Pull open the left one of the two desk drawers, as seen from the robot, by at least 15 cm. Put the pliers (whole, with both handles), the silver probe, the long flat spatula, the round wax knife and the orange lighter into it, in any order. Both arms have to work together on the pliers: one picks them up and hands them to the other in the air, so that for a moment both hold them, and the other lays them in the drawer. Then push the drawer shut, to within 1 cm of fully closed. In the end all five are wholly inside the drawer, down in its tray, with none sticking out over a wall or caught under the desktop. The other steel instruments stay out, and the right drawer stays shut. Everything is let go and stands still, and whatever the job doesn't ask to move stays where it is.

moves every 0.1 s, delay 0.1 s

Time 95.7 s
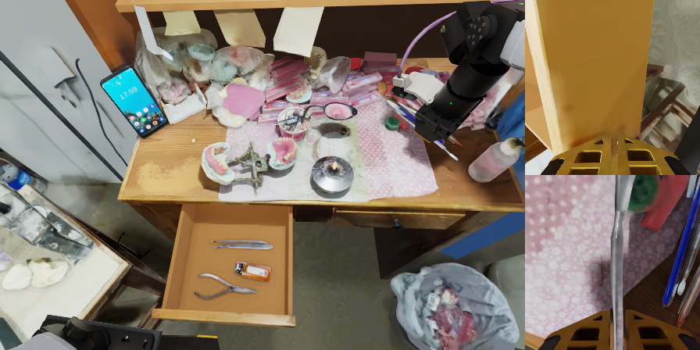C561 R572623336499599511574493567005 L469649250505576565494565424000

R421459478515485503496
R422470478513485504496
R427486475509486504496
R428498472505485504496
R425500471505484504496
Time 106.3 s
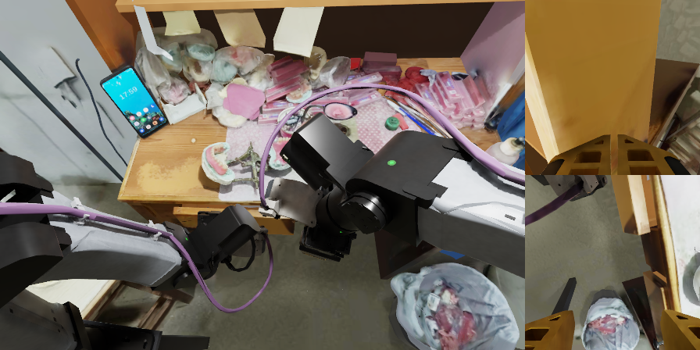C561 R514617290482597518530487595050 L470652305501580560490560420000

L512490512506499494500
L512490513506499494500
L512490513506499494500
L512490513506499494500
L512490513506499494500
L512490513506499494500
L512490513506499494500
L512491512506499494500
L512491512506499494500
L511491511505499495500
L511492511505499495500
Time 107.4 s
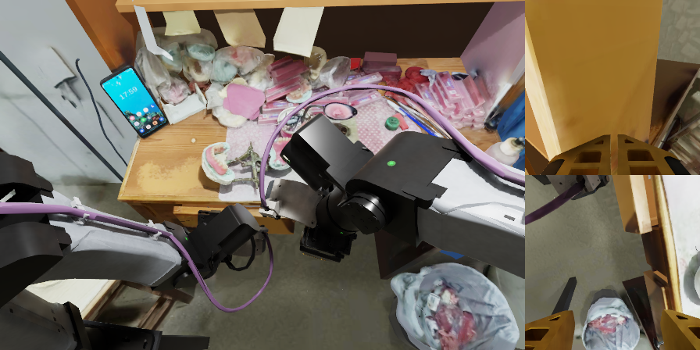C561 R515617290483597518530488595050 L470652305502580561490560421000

L511492511505499495500
L511492511505499495500
L511492511505499495500
L511492511505499495500
L511492510505499495500
L511492510505500495500
L511492510504500495500
L510492510504499495500
L511492510505500495500
L504491493505498497500
L497491475506497498500
L494477469508499492540
L489467463507502487540
L484457469508503480535
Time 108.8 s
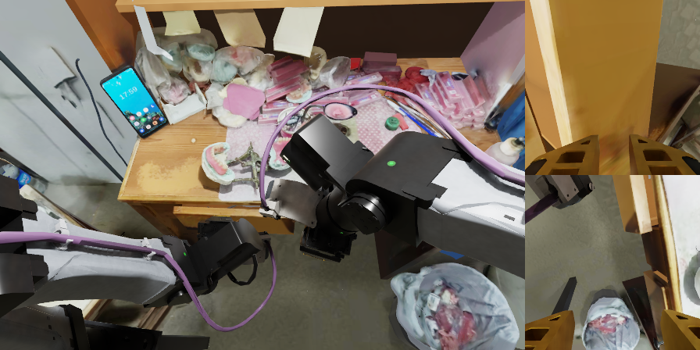C561 R515617290483597518530488595050 L472644300509573568495568427039

L484455472509504476511
L485477476505504485506
L487498482500503495500
L492514486495503503500
L495518486494505504500
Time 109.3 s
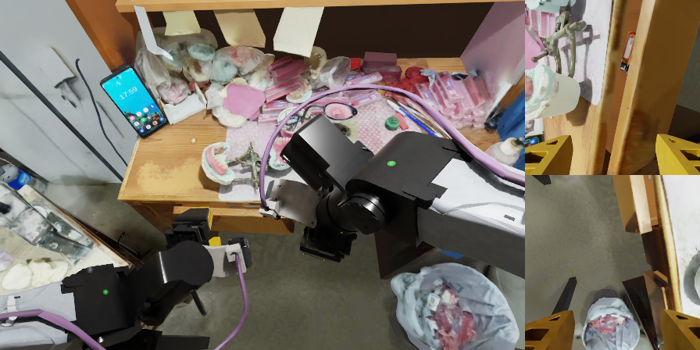C561 R515617290483597518530488595050 L471628296528559576512576437050

L496515488494505503500
L497514489494504503500
L497514489494504503500
L497514488494504503500
L497514489494504503500
L497514489494504503500
L497514489494504503500
L497513489494504502500
L498513489495504502500
L497512490495504502500
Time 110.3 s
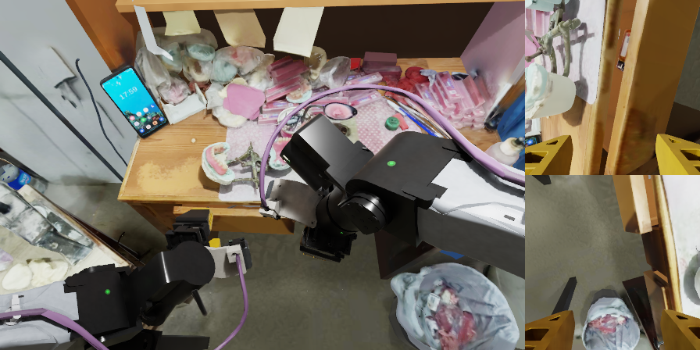C561 R515617290483597518530488595050 L471629296528560575512576436050

L496512490495503502500
L496512490495503502500
L496512490495503502500
L496512490496503503500
L496512490496503503500
L496512490496503503500
L496511491496503502500
L496511491496503502500
L496511492496503502500
L496510492496502502500
L496509492496502502500
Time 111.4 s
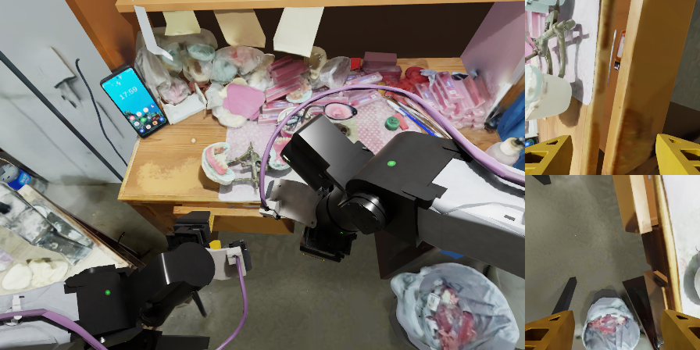C561 R515617290483597518530488595050 L471630295528560574511575435050

L496509493496502502500
L496509493496502502500
L496509493496502502500
L496509493497502502500
L496509493497502502500
L495508493497502502500
L497507494497502502500
L497507494497502502500
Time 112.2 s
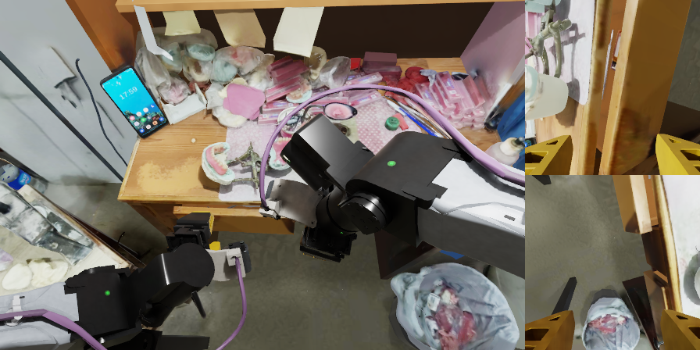C561 R515617290483597518530488595050 L471630295529561574510575434050

L496506495498501502500
L496506495498501502500
L496506495498501502500
L496506495498501502500
L496506495498501502500
L496506495498501502500
L496506495
L497504496
L499502498
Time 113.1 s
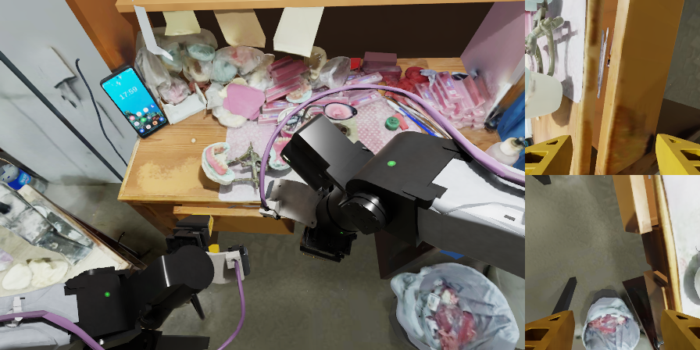C561 R515617290483597518530488595050 L470632294528563573508574433050

hold
hold
hold
hold
hold
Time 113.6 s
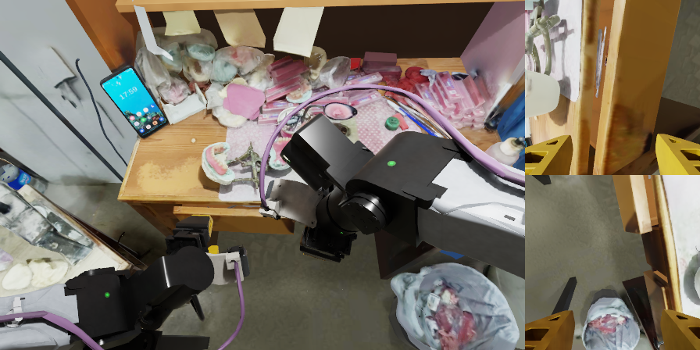C561 R515617290483597518530488595050 L470632293528563572508574433050

hold
hold
hold
hold
hold
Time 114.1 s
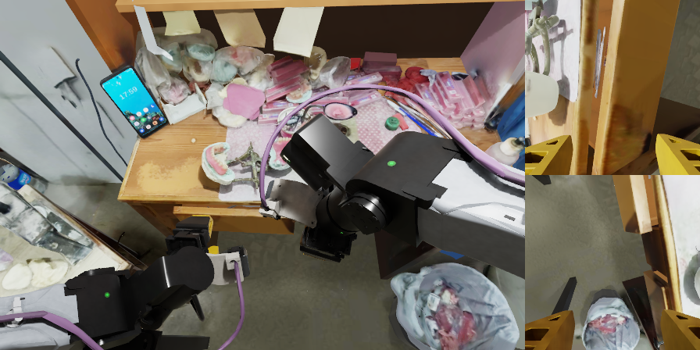C561 R515617290483597518530488595050 L470632293528563572508573433050

hold
hold
hold
hold
hold
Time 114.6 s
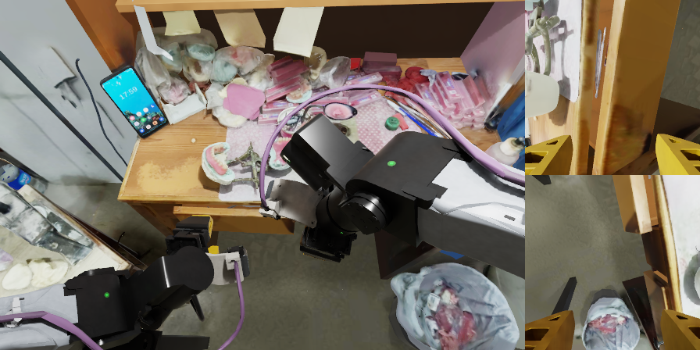C561 R515617290483597518530488595050 L470632293529563572508573433050

done
